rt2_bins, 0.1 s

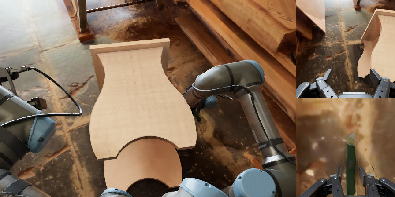R 660 -489 20, 0 0 -100, 5 -100 0, 42. L 396 334 774, 51 -5 -86, -6 -100 2, 87. Camera -165 152 1417, 58 -22 -78, -35 -94 0

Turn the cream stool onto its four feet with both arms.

0 128 128 132 128 128 128 106 144 121 120 125 124 113 0
